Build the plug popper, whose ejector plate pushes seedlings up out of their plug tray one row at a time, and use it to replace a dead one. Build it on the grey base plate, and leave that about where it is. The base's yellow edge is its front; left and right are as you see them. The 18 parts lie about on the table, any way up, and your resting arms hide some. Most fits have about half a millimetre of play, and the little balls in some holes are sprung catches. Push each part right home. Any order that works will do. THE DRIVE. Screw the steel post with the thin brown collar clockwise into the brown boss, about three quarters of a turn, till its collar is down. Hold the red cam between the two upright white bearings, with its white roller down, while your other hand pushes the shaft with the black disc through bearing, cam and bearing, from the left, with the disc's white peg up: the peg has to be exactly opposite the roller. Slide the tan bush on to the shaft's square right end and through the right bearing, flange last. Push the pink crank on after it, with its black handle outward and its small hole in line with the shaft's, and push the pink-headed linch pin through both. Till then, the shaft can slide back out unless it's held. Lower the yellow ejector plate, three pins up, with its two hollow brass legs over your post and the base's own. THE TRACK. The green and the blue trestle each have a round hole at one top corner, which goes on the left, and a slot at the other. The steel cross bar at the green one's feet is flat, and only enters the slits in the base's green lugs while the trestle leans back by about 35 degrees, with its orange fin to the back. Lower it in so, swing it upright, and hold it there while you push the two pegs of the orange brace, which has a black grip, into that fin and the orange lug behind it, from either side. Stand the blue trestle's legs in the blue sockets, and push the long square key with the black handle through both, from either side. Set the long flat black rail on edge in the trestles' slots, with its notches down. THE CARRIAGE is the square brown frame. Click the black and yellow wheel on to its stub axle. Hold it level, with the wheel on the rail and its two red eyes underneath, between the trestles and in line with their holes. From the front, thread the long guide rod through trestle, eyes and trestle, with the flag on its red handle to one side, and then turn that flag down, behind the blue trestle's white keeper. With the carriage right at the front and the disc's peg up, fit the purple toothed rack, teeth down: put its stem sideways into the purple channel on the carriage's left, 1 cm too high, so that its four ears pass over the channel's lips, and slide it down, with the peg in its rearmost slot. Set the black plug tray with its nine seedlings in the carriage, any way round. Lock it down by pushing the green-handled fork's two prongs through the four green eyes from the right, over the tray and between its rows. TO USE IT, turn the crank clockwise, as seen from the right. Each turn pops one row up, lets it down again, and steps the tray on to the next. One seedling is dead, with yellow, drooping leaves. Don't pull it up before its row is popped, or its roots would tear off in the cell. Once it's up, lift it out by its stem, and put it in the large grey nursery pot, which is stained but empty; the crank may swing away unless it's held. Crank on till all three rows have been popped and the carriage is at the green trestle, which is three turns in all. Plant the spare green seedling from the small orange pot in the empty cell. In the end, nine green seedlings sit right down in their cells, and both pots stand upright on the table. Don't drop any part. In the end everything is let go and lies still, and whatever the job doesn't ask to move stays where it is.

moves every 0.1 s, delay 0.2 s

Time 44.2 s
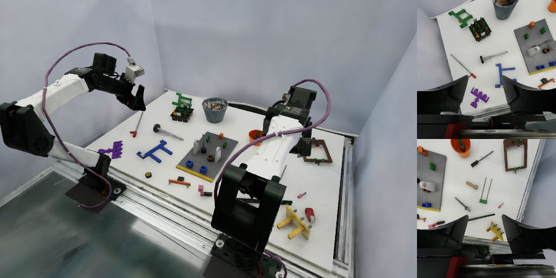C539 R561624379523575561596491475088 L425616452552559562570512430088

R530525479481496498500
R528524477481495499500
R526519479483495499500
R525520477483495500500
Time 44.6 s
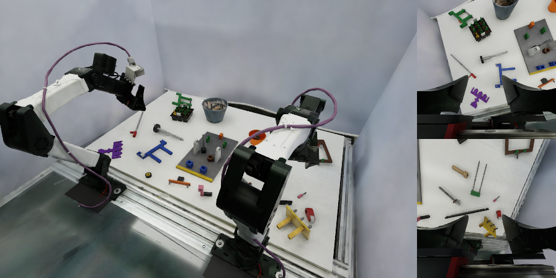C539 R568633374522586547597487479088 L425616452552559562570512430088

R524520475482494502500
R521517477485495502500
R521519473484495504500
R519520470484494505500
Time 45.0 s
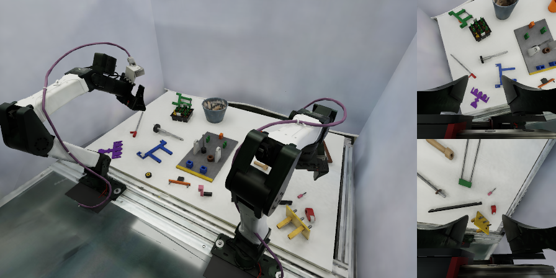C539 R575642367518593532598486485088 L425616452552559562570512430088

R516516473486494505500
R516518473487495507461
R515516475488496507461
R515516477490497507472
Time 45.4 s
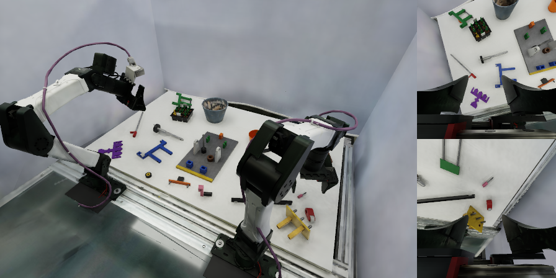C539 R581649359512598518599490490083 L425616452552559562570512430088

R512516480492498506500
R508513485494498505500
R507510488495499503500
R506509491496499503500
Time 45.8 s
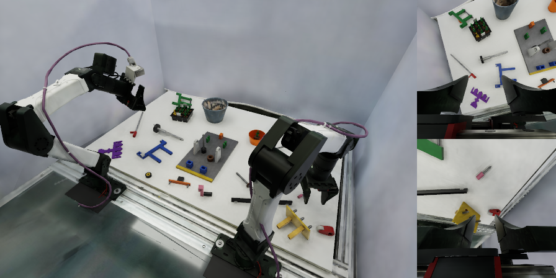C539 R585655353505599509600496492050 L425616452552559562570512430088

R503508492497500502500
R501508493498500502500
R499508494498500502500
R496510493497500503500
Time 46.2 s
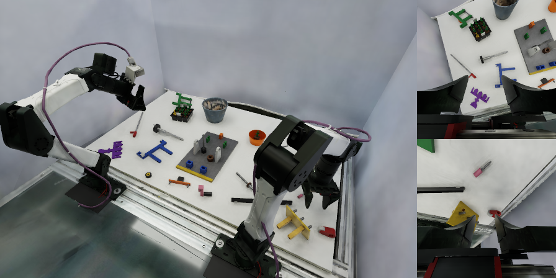C539 R586658351502600507600498493050 L425616452552559562570512430088

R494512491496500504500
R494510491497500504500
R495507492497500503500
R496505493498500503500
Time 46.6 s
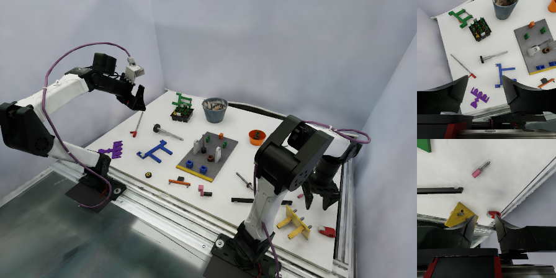C539 R587660350502600506600498493050 L425616452552559562570512430088

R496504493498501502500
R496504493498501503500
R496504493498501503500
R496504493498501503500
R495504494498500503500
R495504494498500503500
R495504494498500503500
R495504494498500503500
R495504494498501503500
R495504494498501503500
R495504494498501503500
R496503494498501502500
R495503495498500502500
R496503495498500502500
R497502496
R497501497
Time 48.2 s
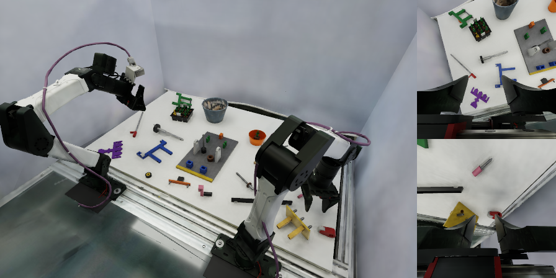C539 R586661349501600505600499493050 L425616452552559562570512430088

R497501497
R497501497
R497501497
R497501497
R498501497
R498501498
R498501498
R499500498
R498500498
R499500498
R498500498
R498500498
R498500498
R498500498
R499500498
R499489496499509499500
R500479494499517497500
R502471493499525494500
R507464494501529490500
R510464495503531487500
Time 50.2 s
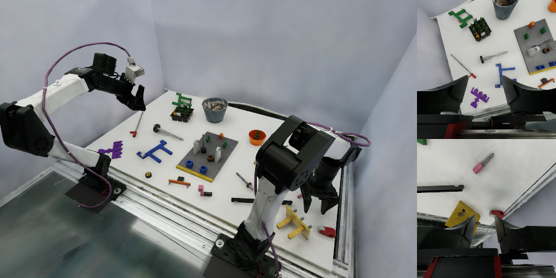C539 R585661348499600503599501487050 L425616452552559562570512430088

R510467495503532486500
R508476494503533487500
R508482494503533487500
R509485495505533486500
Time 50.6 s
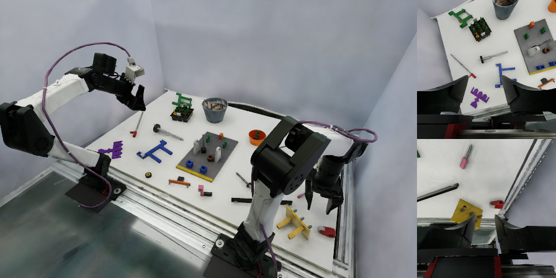C539 R586654345508600501593493463050 L425616452552559562570512430088

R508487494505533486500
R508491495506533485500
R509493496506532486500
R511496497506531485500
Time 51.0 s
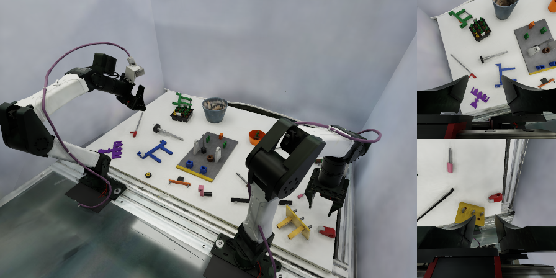C539 R586652343516599499578487439050 L425616452552559562570512430088

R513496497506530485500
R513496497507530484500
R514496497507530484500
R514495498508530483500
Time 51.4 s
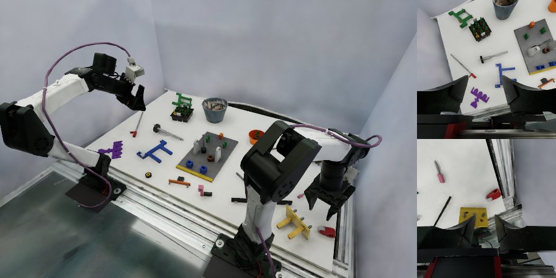C539 R586653341522597495558483421050 L425616452552559562570512430088

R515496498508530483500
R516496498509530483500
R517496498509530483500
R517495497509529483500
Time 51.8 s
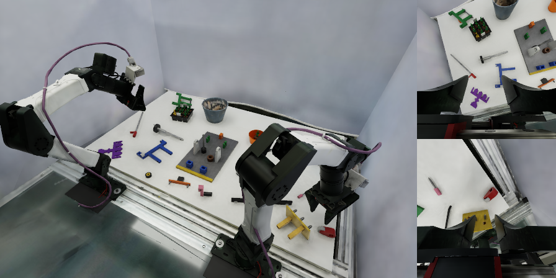C539 R586655339529595492535482408050 L425616452552559562570512430088

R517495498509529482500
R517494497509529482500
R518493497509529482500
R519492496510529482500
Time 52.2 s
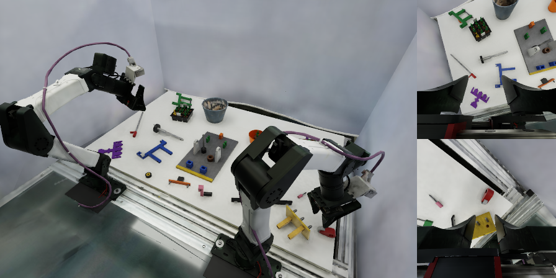C539 R587656338535593489511485402050 L425616452552559562570512430088

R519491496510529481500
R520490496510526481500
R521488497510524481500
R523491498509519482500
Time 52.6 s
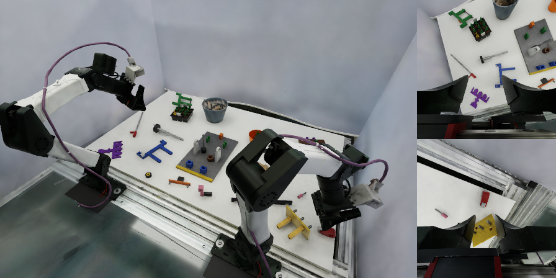C539 R589657336541590486486491401050 L425616452552559562570512430088

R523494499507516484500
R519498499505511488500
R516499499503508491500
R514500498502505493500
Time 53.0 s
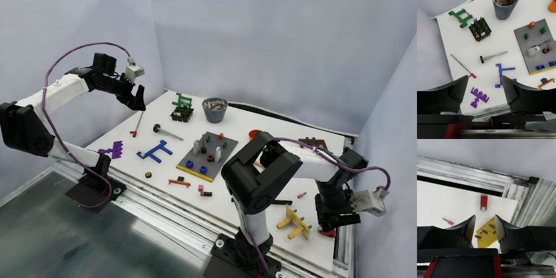C539 R591658335547587484471498404050 L425616452552559562570512430088

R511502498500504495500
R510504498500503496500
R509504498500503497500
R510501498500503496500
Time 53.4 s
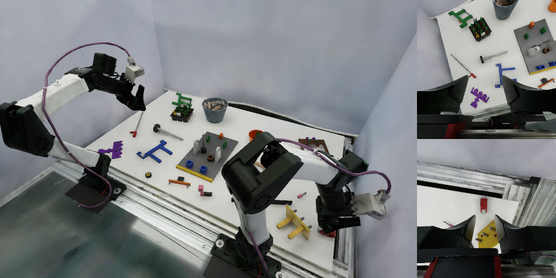C539 R592660334547587484468500405050 L425616452552559562570512430088

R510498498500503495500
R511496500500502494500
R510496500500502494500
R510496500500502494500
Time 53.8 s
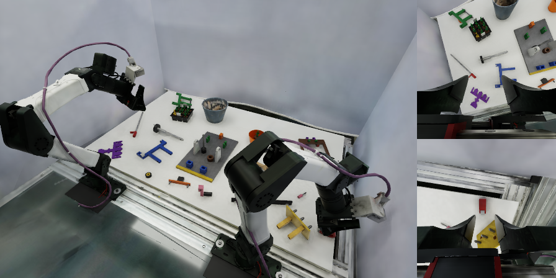C539 R592661334546587483467499405050 L425616452552559562570512430088

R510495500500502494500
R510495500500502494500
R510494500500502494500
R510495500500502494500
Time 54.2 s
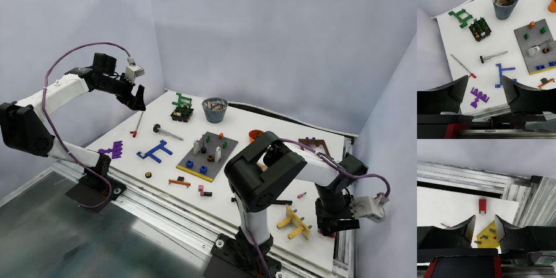C539 R592662334546587483467499406050 L425616452552559562570512430088

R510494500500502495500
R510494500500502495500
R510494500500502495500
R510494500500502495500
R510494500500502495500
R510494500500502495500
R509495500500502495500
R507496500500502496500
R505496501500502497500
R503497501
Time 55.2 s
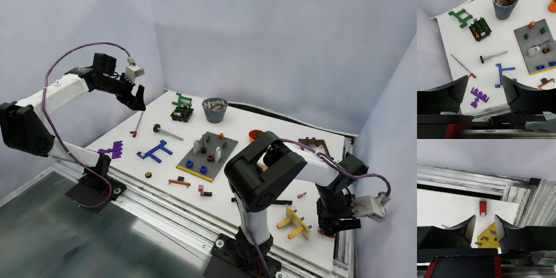C539 R593661334549586482467499406050 L425616452552559562570512430088

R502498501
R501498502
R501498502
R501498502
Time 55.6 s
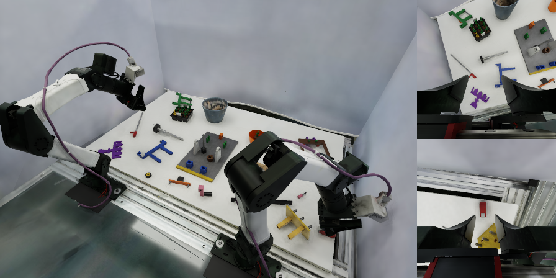C539 R594661333550585481465499406050 L425616452552559562570512430088

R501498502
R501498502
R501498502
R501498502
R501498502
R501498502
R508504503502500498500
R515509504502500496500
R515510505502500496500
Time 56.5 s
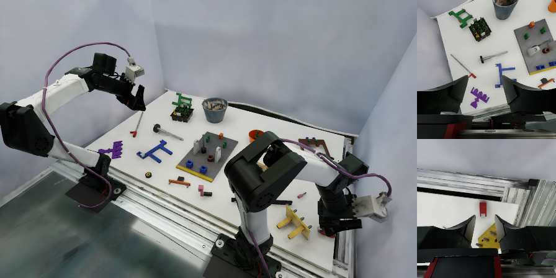C539 R594661333550585481465500406050 L425616452552559562570512430088

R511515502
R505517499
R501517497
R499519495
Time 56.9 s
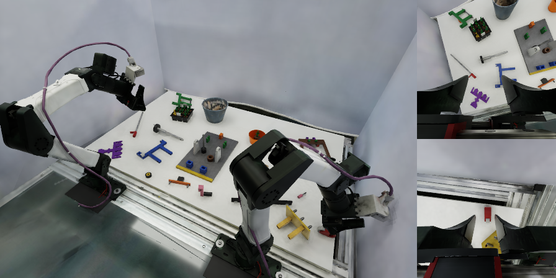C539 R599662335553583482465503407050 L425616452552559562570512430088

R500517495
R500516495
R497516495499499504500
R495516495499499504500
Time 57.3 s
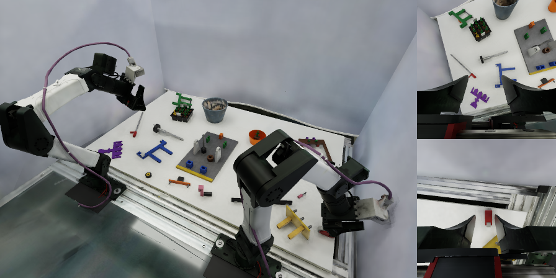C539 R600666335554582482464504407050 L425616452552559562570512430088

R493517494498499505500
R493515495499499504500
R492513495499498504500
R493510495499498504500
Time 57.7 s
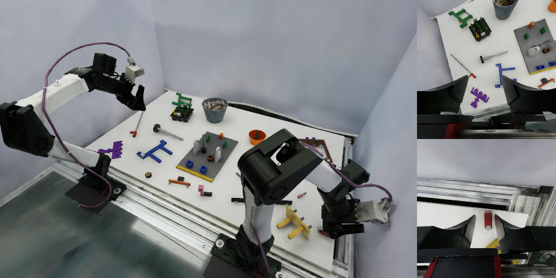C539 R601668334553583481463503407050 L425616452552559562570512430088

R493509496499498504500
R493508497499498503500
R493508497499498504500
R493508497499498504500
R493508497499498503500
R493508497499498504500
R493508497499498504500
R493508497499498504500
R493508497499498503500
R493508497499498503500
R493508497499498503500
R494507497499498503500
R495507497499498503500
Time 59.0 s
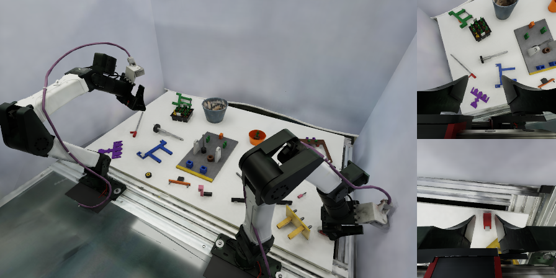C539 R600669334553583481463502407050 L425616452552559562570512430088

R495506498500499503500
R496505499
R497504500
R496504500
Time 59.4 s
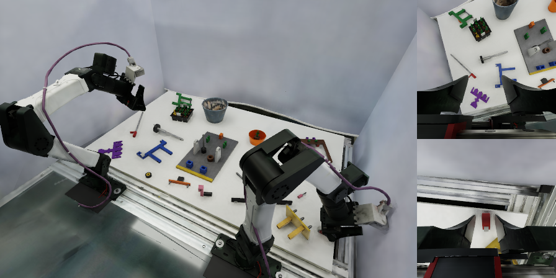C539 R600670333552583481463501407050 L425616452552559562570512430088

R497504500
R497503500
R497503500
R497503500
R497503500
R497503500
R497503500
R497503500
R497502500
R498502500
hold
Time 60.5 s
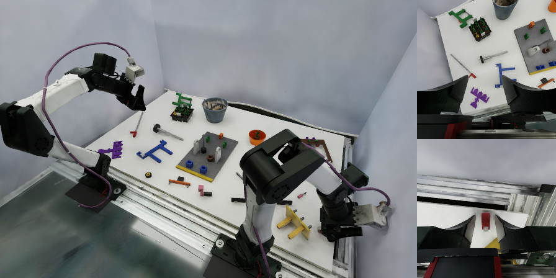C539 R599670333551584481463501407050 L425616452552559562570512430088

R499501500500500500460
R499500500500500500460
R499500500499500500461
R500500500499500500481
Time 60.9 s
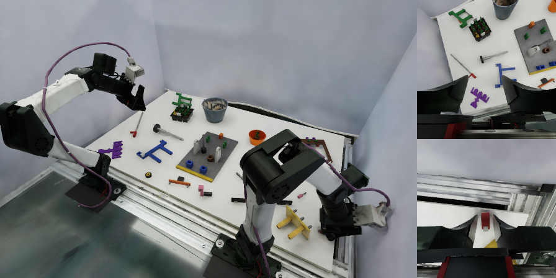C539 R599671333550584482464501407030 L425616452552559562570512430088

R500500500499500500481
R500500500499500500481
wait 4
R498486506499496501490
R496473511499493502490
R496467524499488501490
R499462538501484499490
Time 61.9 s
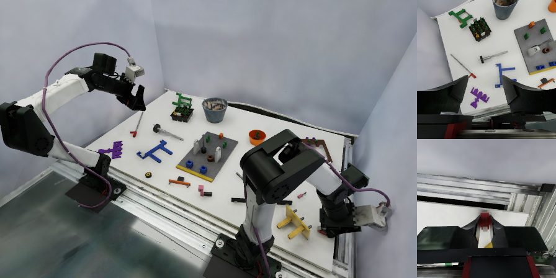C539 R598671333549585481464500407020 L425616452552559562570512430088

R500468538502484497490
R495473539502484498490
R492477540502483499490
R492477540502483499490
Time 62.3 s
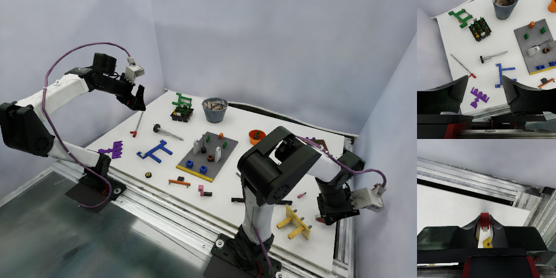C539 R598664342550585487477498403020 L425616452552559562570512430088

R490476544503482498490
R487478544503481499490
R486481540502483499490
R484480542503482499490
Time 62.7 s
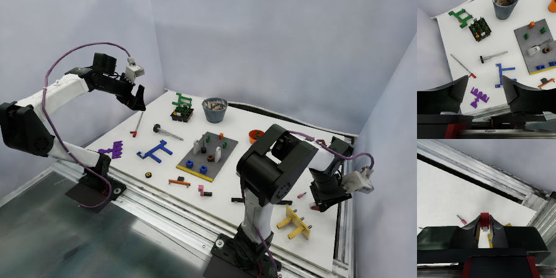C539 R595661352552585495493498400020 L425616452552559562570512430088

R482480542503482499490
R482481539503483500490
R479482540503482500490
R477482540503481500490
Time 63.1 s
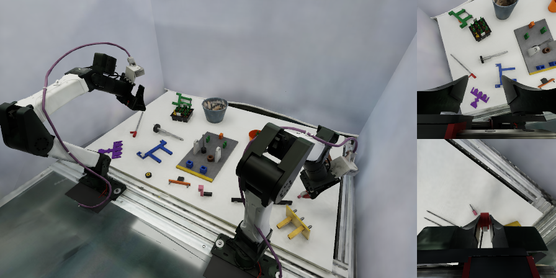C539 R589657364552585504511498401020 L425616452552559562570512430088

R477484537502482500490
R474484538502481500490
R472484538503481500490
R473485536503483500490
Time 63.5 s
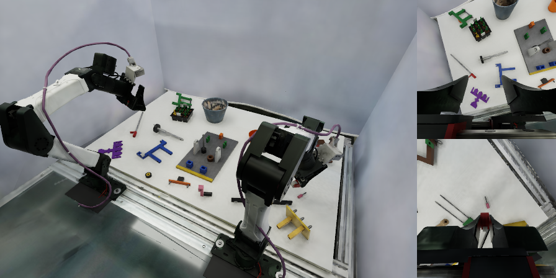C539 R583655374550585513528498404020 L425616452552559562570512430088

R470485537503482500490
R469485537503482500490
R470486535504483500490
R468486536504482500490
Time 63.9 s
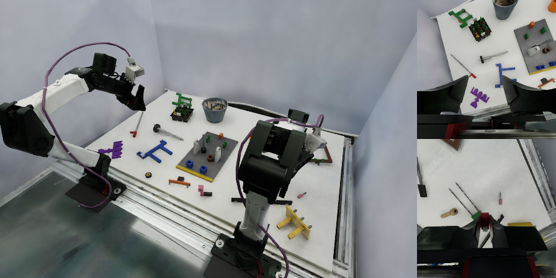C539 R575653383547585522545498410020 L425616452552559562570512430088

R467486536504482500490
R467486537505482499490
R465486539506482500490
R465487539507482500490
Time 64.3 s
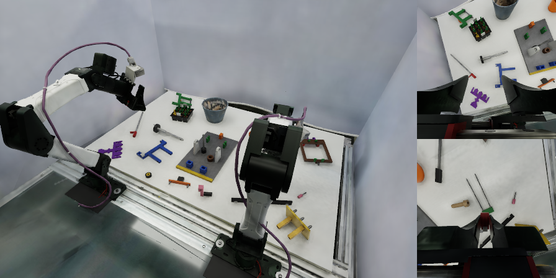C539 R565652392543585530559498420020 L425616452552559562570512430088

R465486543508482499490
R464488546509483499490
R463490547509483500490
R463491547509484500490
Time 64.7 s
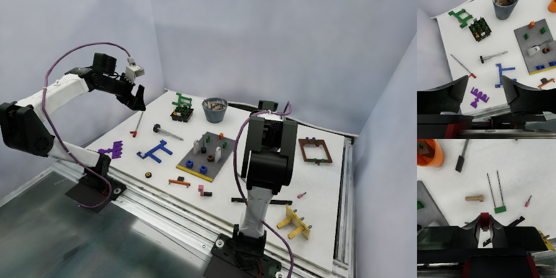C539 R555653400537585537572498431020 L425616452552559562570512430088

R473490538509488500490
R474493539509489500490
R474496541509489501490
R471499546509488501490
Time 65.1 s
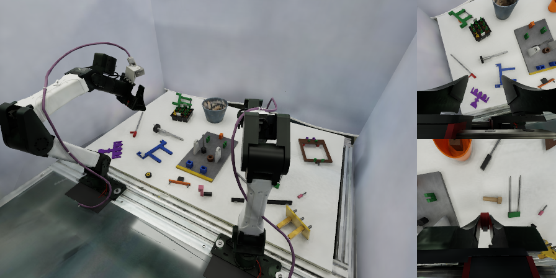C539 R545655409532585543581499442020 L425616452552559562570512430088

R475497540509490501490
R481499534508493501490
R486500530507495501490
R488502529506496501490
